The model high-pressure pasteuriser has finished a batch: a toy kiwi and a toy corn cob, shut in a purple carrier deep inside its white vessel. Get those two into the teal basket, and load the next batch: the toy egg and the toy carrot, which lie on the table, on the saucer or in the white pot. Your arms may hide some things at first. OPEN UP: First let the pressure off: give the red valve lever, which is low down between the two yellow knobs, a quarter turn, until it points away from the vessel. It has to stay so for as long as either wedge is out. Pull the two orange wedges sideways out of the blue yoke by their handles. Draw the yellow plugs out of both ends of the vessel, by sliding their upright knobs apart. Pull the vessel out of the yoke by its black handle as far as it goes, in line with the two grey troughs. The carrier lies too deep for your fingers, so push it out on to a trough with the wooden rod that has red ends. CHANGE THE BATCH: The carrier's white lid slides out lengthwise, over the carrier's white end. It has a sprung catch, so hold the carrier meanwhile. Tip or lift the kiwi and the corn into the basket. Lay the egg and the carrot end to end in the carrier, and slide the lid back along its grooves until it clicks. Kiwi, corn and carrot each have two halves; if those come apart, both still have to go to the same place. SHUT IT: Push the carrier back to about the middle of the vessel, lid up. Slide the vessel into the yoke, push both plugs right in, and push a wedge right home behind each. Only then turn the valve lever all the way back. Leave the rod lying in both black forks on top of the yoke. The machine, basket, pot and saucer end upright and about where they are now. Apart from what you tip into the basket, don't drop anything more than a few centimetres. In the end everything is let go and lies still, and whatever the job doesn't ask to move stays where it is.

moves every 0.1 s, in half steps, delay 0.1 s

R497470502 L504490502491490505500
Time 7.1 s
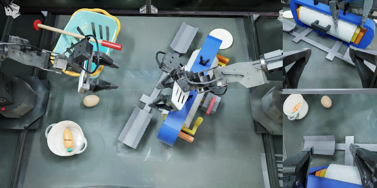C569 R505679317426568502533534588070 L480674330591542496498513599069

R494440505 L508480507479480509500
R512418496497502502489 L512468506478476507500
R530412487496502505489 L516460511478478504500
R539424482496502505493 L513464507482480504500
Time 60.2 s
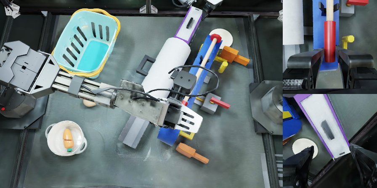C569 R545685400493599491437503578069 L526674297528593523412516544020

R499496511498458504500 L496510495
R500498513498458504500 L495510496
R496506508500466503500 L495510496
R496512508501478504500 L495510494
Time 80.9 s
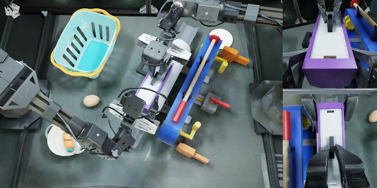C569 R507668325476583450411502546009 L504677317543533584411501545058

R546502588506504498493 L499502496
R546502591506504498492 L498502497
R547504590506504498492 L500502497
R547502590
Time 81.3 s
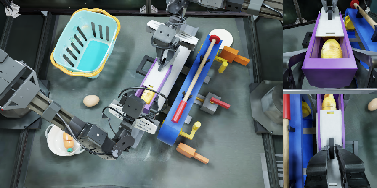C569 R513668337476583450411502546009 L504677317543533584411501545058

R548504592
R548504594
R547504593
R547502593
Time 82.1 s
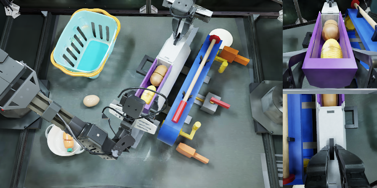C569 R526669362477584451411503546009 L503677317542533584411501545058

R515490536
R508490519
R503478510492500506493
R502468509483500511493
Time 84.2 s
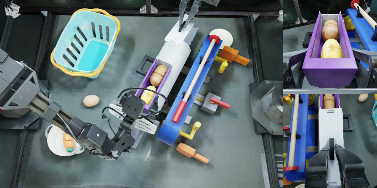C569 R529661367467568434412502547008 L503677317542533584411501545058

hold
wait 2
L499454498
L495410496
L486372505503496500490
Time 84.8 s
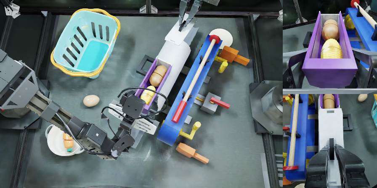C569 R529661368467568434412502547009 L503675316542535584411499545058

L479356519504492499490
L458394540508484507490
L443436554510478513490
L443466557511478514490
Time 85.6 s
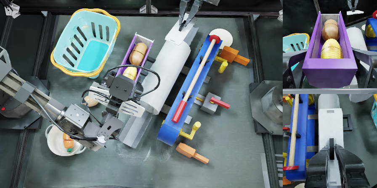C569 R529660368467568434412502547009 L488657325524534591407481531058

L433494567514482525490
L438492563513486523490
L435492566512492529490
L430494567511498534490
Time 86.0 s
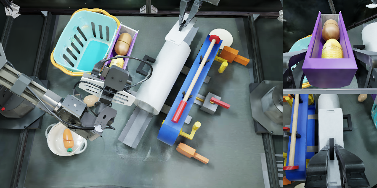C569 R529660368467568434412502547009 L478657334512531594409466523058

L445494553510498525490
L446496555509500528490
L440498557509504534490
L435498560511508540490
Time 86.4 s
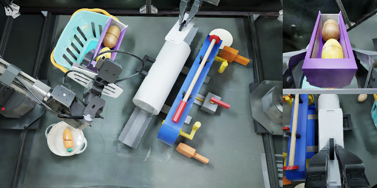C569 R529660368467568434412502547009 L467658342509530595420446525058

L434498562509508541490
L440498557509510541490
L445498553509508541490
L450498549512508541490
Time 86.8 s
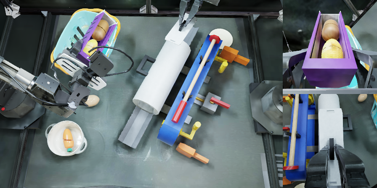C569 R529660368467568434412502547009 L458658349508530595436429528058

L451498548512508541490
L454498546510510543490
L454498546509510541490
L458498540511508540490
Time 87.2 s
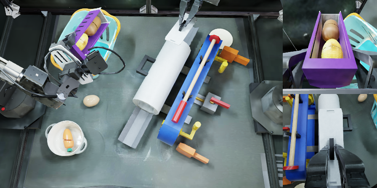C569 R529660368467568434412502547009 L450659355508529595459414530058

L463498537511508540490
L475498527510504525490
L478496524508502524490
L478498524510504525490
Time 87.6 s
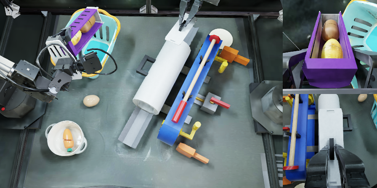C569 R529660368467568434412502547009 L445659359509529595479407530058

L477498526510504525490
L483498521508500517490
L486496518507500515490
L486496518508502517490
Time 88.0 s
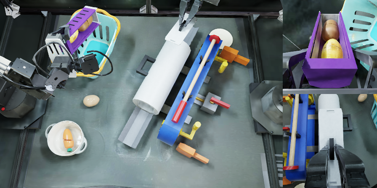C569 R529660368467568434412502547009 L443660360509528596492405529058

L483498521508502519490
L482498522509502521490
L485498519508500517490
L489498516510506535490
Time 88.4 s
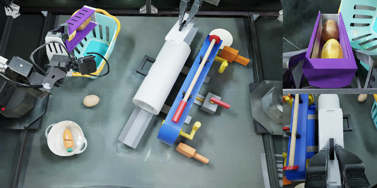C569 R529660368467568434412502547009 L441660362509528596502404528058

L494496512511512557490
L494496512513516569490
L494496512512516571490
L495498509512516571490
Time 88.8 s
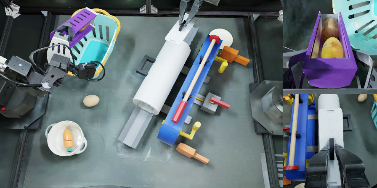C569 R529660368467568434412502547009 L441660362510527596537410522058

L495498509512516571490
L493498511510510545490
L493498511509502521490
L495498509506498505490
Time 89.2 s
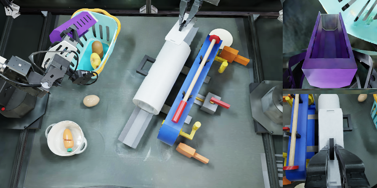C569 R529660368467568434412502547009 L440660363510527596567427513058

L495498509506496505490
L496498508505496504490
L495498509505496504490
L496498508505498504490
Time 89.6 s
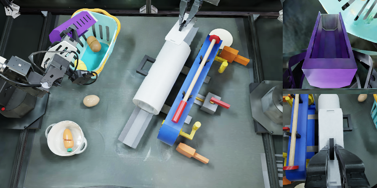C569 R529660368467568434412502547009 L440660363510526596568428513058

L496500505
hold
hold
hold
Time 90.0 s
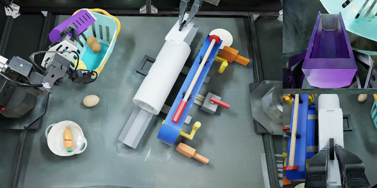C569 R529660368467568434412502547009 L440660364509524597569428512058

hold
L500500500497490467490
L500500500493480432490
L500498500492476412490
L503498500492476408490
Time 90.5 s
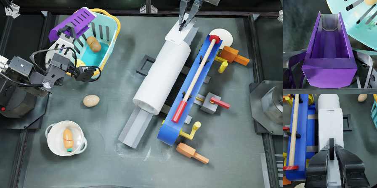C569 R529660368467568434412502547009 L439660364507525597540410520058

L504498499492476408490
L504498499490474406490
L523490477486484427490
L542482452484494447490
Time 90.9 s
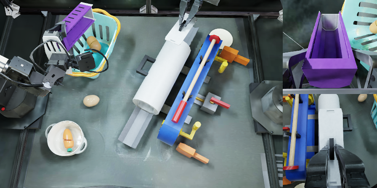C569 R529660368467568434412502547009 L439660364507526596490404526058

L540484454487502470490
L545484447488504471490
L550482441484502467490
L542482450486504473490
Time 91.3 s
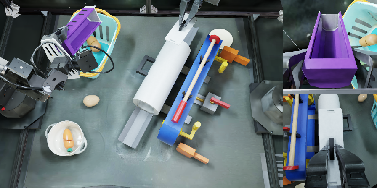C569 R529660368467568434412502547009 L445658357511531594470410533058

L544482446485504471490
L549480439484504467490
L544484448486504473490
L544484443488504471490
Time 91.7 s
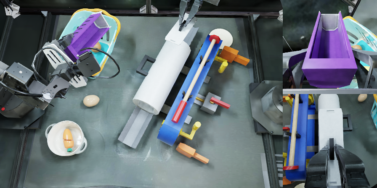C569 R529660368467568434412502547009 L453655347519536591455420541058

L548482438484502467490
L541484442486504473490
L542486437486504473490
L544486430487502470490
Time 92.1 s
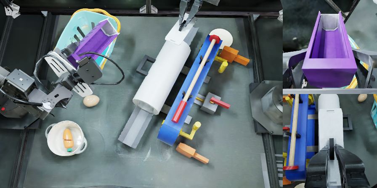C569 R529660368467568434412502547009 L458654340524538589444430545058

L541488432488502471490
L539488427488502471490
L538492422488498471490
L540492418489498470490
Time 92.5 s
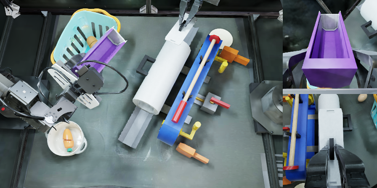C569 R529660368467568434412502547009 L464653330529539587433443548058

L538494415489498470490
L537496413489498470490
L536496409488498471490
L536496409488498471490
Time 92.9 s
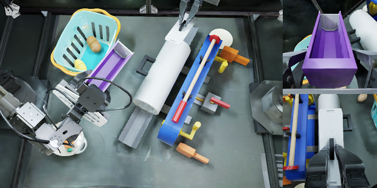C569 R529660368467568434412502547009 L471653315533538586422459548058

L536494409488498471490
L534494410489496470490
L522494437491500479490
L522494437491500479490
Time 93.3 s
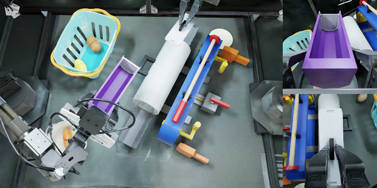C569 R529660368467568434412502547009 L475654303536536586417472547058

L527494431489498476490
L532492414488498471490
L531508415488498471490
L529522419489498473490
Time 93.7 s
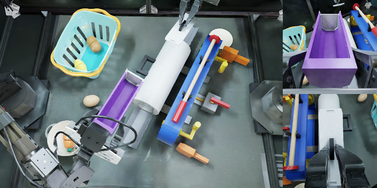C569 R529660368467568434412502547009 L480656293538535586412485545058

L526530426490498475490
L519542447491500482490
L510556464493502488490
L509564475494502492490
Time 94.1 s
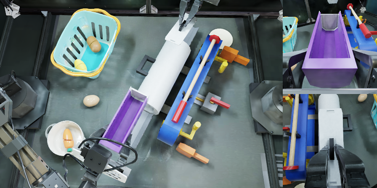C569 R529660368467568434412502547009 L484665283540533586410497543058

L504570482495504496490
L500572490
L498576497
L498546497
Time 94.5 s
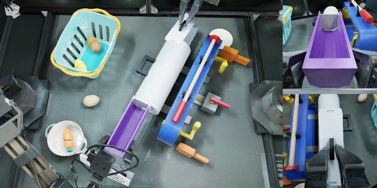C569 R529660368467568434412502547009 L485679282541532585410500544058

L498542497
L498542497
L498546497
L496538498
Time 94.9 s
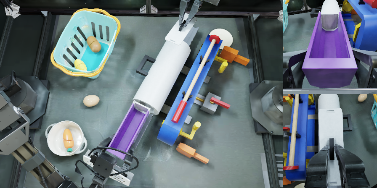C569 R529660368467568434412502547009 L485689282542532585410500544058

L498528497
L500520497
L500514497
L503510498
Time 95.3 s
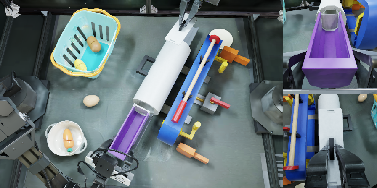C569 R529660368467568434412502547009 L485695282542532585411499545058

L503504498
L504502499
L505502496
L506504495
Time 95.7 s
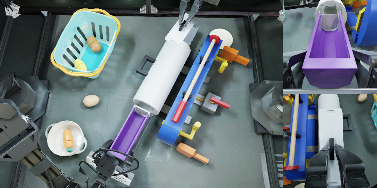C569 R529660368467568434412502547009 L485698283542532585411499545058

L506504495
L506500495495500496490
L502496496493498498490
L502498496
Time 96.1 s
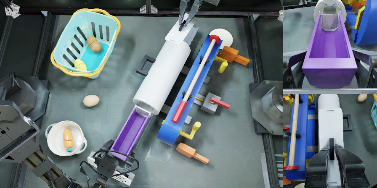C569 R529660368467568434412502547009 L486699283543531585411500545058

L502496496
L502496496
L502496496
L502496496
L504494495
L502496496
L502496499
L502496496
L502496499497500500514
L501498502497500500513
L501498502497500500511
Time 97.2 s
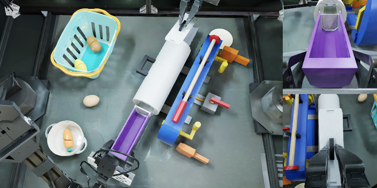C569 R529660368467568434412502547009 L486699283543532585411500545063

L498494501
L497472500
L499452498
L499414498490500503500
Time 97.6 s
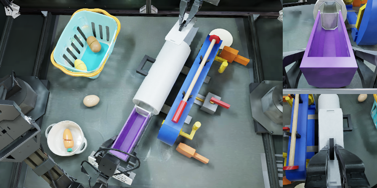C569 R529660368467568434412502547009 L486699283542533584411500545069

L499382498479500509500
L493386508477510516500
L488406514482518522500
L484442518490528526500
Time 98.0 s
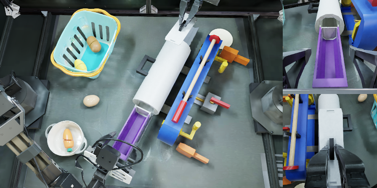C569 R529660368467568434412502547009 L486684283542545579412498548069

L479464522495532526500
L478480520500536526500
L477488523502536526500
L478492524504536525500
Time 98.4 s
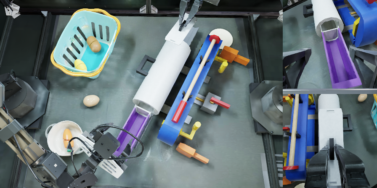C569 R529660368467568434412502547009 L482679287548556568426483566069

L478492524504536525500
L478494524504536525500
L478496524504536525500
L478496524504536525500
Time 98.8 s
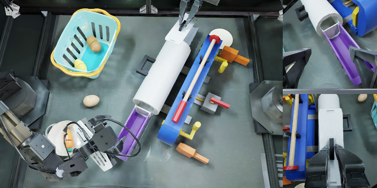C569 R529660368467568434412502547009 L479679290552561560443473578069

L477498526504536525500
L477498526504536525500
L478498524504536525500
L477500523502536526500
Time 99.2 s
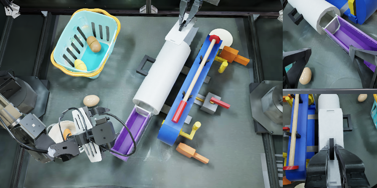C569 R529660368467568434412502547009 L476679295553569549467463587069

L477502523502536526500
L477502523502536526500
L477502523502536526500
L477502523504536525500
